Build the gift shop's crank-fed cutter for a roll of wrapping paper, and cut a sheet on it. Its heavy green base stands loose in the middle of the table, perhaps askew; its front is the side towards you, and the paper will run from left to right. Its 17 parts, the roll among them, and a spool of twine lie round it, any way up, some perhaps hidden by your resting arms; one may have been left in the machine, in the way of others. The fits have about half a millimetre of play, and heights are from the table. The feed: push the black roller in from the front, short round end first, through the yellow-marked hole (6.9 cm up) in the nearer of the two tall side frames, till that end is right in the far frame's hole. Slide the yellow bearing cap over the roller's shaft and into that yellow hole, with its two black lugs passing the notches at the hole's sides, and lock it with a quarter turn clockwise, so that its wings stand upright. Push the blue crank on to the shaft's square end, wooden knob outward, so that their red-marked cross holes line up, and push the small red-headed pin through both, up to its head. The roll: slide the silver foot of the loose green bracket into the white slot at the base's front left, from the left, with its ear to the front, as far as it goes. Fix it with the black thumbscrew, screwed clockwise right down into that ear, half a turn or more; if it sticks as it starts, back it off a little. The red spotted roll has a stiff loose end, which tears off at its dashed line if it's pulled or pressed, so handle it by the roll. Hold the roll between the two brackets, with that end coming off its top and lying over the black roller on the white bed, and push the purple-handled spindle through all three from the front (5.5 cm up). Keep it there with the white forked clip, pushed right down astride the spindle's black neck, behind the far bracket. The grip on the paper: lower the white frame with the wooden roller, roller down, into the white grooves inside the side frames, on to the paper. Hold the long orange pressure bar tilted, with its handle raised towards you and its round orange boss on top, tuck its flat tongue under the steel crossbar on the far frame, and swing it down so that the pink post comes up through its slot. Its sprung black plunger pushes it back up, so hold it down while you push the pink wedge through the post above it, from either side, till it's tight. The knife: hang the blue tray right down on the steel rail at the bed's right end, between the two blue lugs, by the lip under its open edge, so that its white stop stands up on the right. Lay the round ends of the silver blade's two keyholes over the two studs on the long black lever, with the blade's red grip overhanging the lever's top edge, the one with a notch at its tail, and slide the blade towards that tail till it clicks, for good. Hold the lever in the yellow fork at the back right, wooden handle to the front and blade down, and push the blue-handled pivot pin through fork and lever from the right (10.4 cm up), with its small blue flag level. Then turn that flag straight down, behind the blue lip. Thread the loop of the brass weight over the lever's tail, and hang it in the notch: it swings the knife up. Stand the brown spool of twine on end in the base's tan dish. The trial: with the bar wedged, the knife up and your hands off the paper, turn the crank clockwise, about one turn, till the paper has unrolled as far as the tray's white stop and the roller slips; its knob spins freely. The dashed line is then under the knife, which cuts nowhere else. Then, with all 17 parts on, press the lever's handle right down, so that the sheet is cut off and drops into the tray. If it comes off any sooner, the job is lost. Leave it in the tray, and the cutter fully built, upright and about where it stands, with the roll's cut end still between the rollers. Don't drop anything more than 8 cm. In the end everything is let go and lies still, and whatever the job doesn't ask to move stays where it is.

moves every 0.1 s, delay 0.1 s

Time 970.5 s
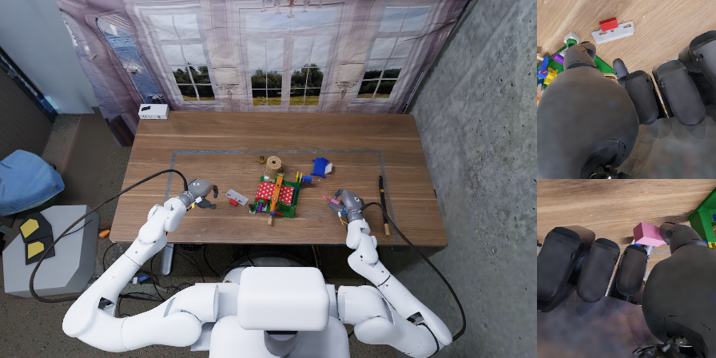C561 R570802393466590525440499420011e622757266 L454788386509600501503498600026e387733272

R433488488502473501492 L532498484515526512500e500500498
R433501492501477501492 L533499484514526512500e500501502
R436508497500481501492e494514533 L534498485514526512500
R450507503500489501492e488520529 L534498486515526512500
